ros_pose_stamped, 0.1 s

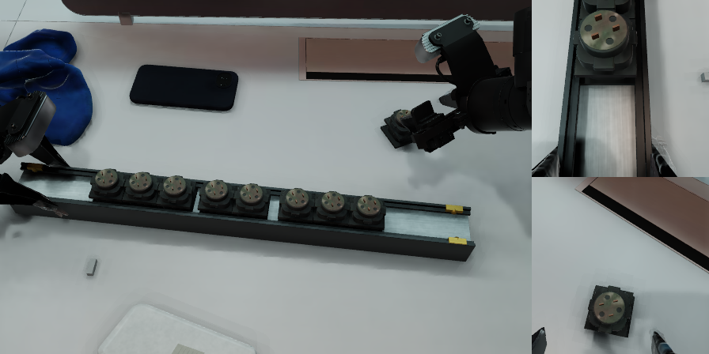R 557 -207 79, 58 41 -71, 58 -81 0, 66. L 464 259 39, -9 -70 -71, -99 10 2, 54. Camera 80 -13 593, 58 1 -81, 2 -100 0
right_pose: {position: {x: 0.5570, y: -0.2068, z: 0.0786}, orientation: {x: -0.880, y: -0.282, z: -0.365, w: 0.117}}
right_gripper: {position: 0.0658}
left_pose: {position: {x: 0.4637, y: 0.2591, z: 0.0386}, orientation: {x: 0.623, y: -0.684, z: 0.247, w: 0.288}}
left_gripper: {position: 0.0539}

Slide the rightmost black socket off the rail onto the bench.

right_pose: {position: {x: 0.5805, y: -0.1978, z: 0.0470}, orientation: {x: -0.899, y: -0.223, z: -0.366, w: 0.090}}
right_gripper: {position: 0.0585}
left_pose: {position: {x: 0.4646, y: 0.2572, z: 0.0394}, orientation: {x: 0.620, y: -0.685, z: 0.251, w: 0.290}}
left_gripper: {position: 0.0127}
